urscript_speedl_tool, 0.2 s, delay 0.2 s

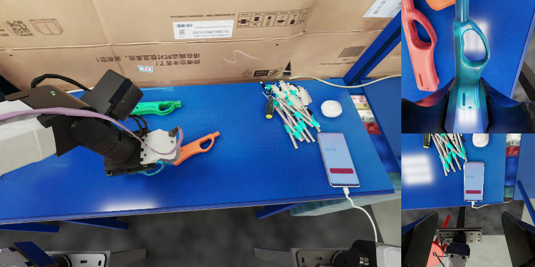R 357 238 221, 1 87 50, 100 -1 0, 87. L -155 485 161, 30 95 3, 6 1 -100, 28. Camera 557, 0 89 45, 100 0 0

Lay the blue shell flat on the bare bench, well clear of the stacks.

speedl(in_tool([0.000, 0.000, 0.000, 0.00, 0.00, 0.00]), a=5) # right
rq_move(0) # right
speedl(in_tool([-0.031, 0.089, 0.040, 0.00, 0.00, 0.00]), a=5) # left
rq_move(191) # left
